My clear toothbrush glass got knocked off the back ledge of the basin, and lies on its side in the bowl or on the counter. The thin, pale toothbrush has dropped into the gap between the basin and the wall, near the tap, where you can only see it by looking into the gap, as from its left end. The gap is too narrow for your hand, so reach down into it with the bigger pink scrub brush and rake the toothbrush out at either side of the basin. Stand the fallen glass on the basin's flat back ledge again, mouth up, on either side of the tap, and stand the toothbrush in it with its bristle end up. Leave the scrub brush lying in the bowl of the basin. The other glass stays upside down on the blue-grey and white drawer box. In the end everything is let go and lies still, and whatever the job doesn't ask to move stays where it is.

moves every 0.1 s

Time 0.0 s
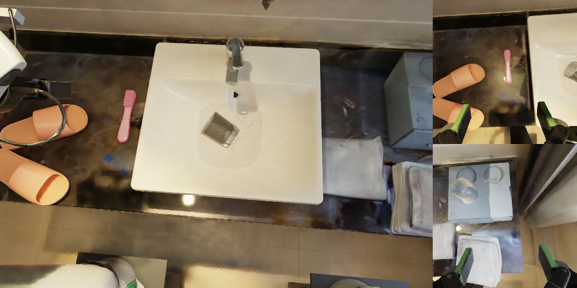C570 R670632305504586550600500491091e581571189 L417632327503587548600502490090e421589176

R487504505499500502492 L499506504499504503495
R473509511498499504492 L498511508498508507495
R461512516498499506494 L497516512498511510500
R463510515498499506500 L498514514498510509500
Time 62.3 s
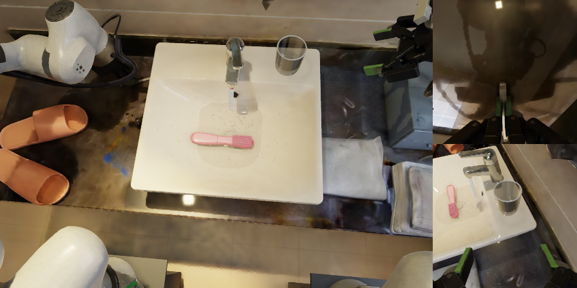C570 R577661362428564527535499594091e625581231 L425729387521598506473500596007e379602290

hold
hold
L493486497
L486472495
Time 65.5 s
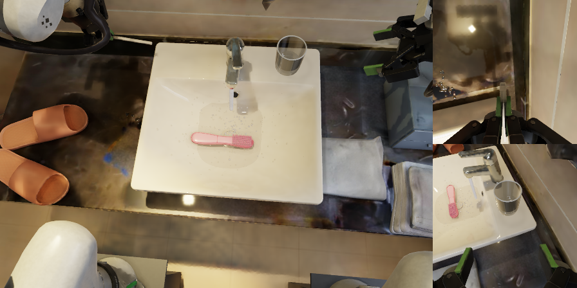C570 R577661362428564527535499594091e625581231 L423678393508597522517477596007e389578269

L547458491513522517493e563463471
L549459492514521517493
L548459493515521518493
L547460495515520518493
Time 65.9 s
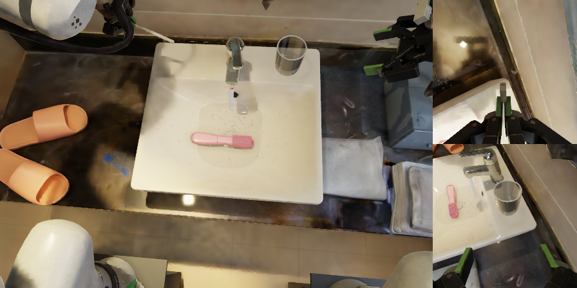C570 R577661362428564527535499594091e625581231 L442663390502594533542469586007e402570262

L547461497515520517493
L548462500516521517493
L549460503516522516493
L551460504516522514493
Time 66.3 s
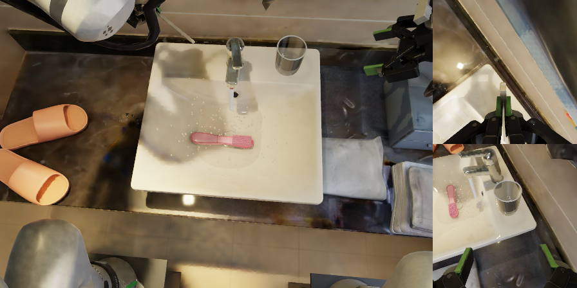C570 R577661362428564527535499594091e625581231 L460651388496589545564468570007e410567256

L552459504516522513493
L547462505515520512493
L543466506514518511493
L537471506513516509493
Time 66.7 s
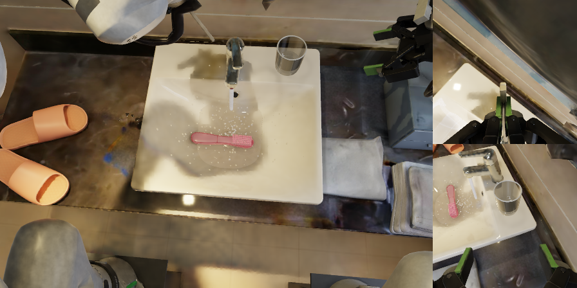C570 R577661362428564527535499594091e625581231 L476642386496582557580469551007e413566255

L536474506513515509493
L539475506514516509493
L538478507513515508493
L542480506514516508493
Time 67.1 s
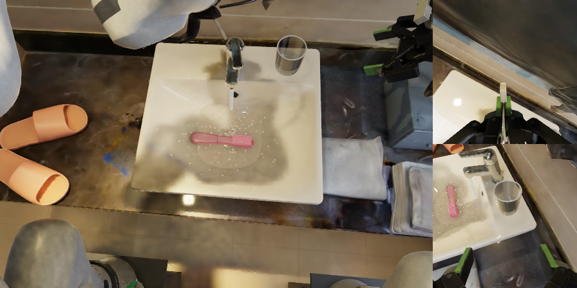C570 R577661362428564527535499594091e625581231 L486636385497577564588471538007e414565254

L545482506515517509493
L542484505513515508493
L545487504514515508493
L548488503515516508493
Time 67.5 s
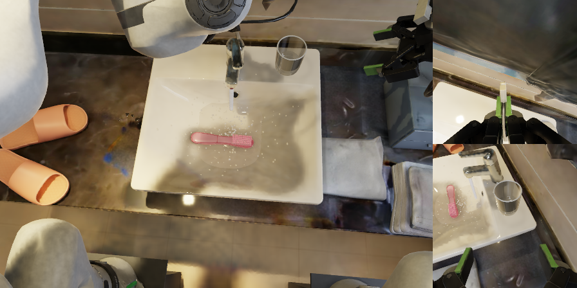C570 R577661362428564527535499594091e625581231 L499633384501568573595478520007e420565253

L542490504514514507493
L545493502514514506493
L548495501514515506493
L543495501513513504493
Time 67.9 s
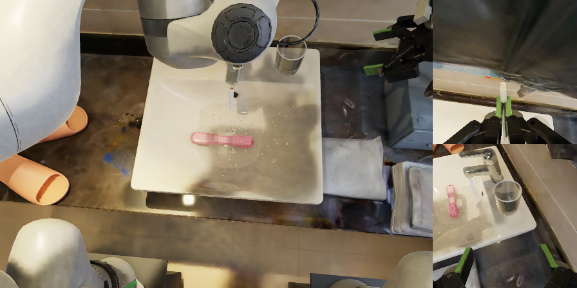C570 R577661362428564527535499594091e625581231 L511632382506560580599485503007e426565253

L546496500513514505493
L550497500514515505493
L545497500512514504493
L547500500512514505493
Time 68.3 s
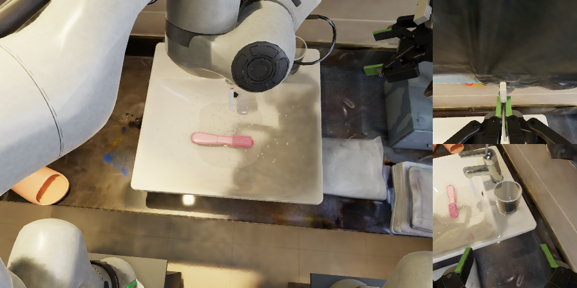C570 R577661362428564527535499594091e625581231 L522632381513551585599494489007e434566253

L548501500512514505493
L544501501511513504493
L539507504508509502493
L533511507504506500493
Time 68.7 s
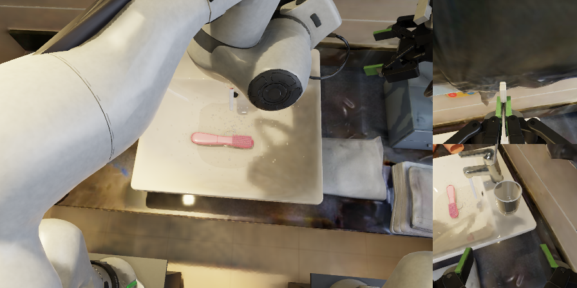C570 R577661362428564527535499594091e625581231 L533634380519544588598501479007e443567252

L528513508502504499493
L524512509502504498493e539513498
L519511509501503497493e534512498
L516508509501503497493
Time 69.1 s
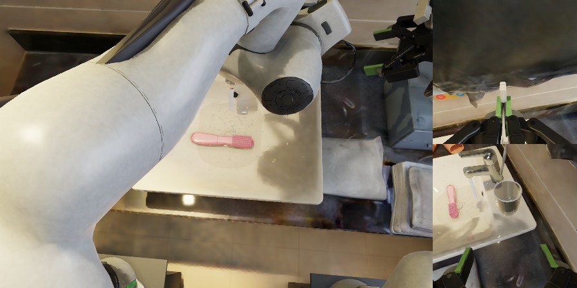C570 R577661362428564527535499594091e625581231 L538638381520543588597502477007e452570252

L515505507501503498493
L514504505501503498493
L514504504500503497493
L513505504500503497493
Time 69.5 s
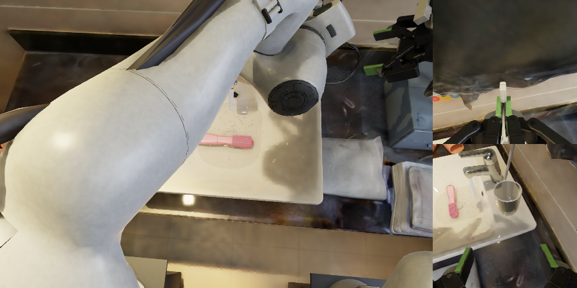C570 R577661362428564527535499594091e625581231 L541640382520542589597503477007e456572251

L510503504500503497493
L508501504500503497493
L506500504500503497493
L504499504499503497493
